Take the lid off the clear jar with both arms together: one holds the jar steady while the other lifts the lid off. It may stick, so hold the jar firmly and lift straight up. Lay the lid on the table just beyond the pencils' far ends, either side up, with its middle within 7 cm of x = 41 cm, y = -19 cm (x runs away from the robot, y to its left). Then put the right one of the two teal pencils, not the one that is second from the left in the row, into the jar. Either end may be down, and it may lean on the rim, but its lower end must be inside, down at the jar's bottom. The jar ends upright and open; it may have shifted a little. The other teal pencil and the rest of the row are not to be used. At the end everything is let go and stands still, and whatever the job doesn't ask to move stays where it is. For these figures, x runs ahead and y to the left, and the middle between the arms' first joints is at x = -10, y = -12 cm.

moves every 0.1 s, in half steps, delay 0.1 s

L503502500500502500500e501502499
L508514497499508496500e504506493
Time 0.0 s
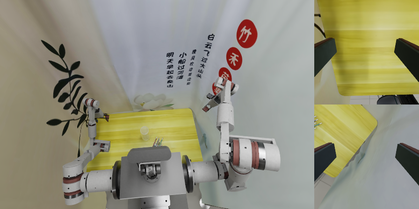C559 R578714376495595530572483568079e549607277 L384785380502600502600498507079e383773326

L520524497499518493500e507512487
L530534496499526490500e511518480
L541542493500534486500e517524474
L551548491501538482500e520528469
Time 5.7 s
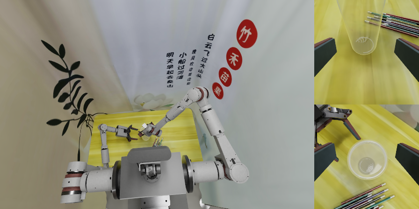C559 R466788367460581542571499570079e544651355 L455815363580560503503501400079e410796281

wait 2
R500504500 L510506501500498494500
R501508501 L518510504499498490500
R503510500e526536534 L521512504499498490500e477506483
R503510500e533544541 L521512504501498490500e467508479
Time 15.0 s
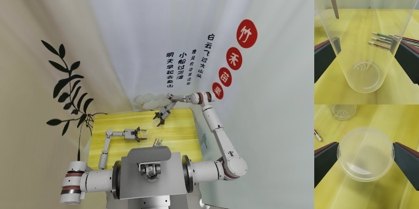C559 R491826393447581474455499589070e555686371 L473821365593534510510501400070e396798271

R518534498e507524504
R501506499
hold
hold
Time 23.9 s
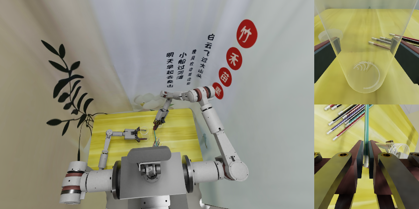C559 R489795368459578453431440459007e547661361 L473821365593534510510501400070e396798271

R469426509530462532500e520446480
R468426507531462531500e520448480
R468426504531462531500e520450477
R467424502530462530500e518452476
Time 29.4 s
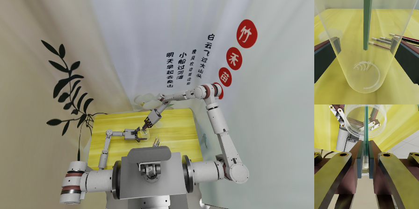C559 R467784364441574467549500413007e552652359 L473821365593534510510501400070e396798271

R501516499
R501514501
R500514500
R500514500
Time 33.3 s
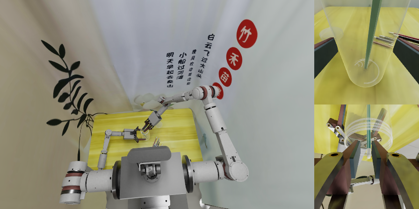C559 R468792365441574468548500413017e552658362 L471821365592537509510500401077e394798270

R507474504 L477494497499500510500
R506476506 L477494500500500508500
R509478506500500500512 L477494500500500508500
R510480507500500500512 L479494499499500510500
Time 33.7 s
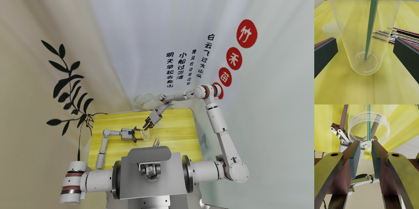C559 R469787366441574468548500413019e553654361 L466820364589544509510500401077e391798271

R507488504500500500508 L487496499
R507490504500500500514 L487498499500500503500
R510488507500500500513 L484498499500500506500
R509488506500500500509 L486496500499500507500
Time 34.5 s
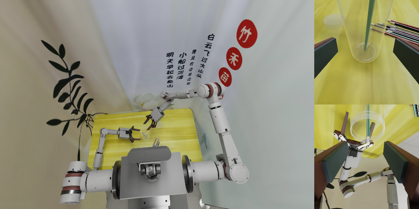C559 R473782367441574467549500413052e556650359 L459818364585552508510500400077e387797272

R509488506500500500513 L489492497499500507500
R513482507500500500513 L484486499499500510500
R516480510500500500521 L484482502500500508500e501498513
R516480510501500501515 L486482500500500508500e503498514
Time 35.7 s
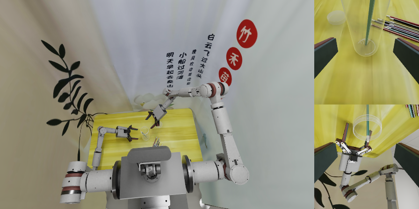C559 R477777370441574468548500412077e557646357 L455814363580559508510501401077e386797275

hold
hold
hold
hold
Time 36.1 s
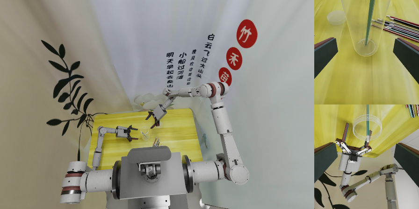C559 R477777370441574468548500412077e557646357 L455814363580559508510501401077e386797275

hold
hold
hold
hold
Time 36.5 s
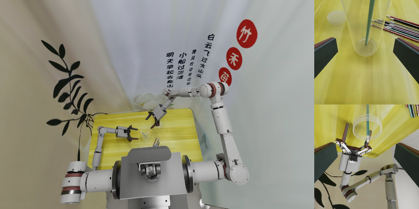C559 R477777370441574468548500412077e557646357 L455814363580559508510501401077e386797275

done
